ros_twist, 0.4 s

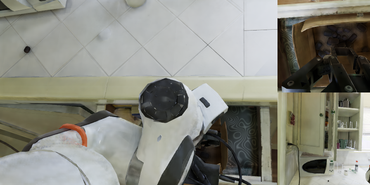R 330 -285 -73, -1 0 -100, 52 86 -1, 27. Camera 174 -311 711, 38 11 -92, -35 -90 -26

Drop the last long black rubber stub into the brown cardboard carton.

twist: {linear: {x: -0.001, y: 0.000, z: 0.000}, angular: {x: 0.00, y: 0.00, z: 0.00}}
gripper: {position: 0.000}
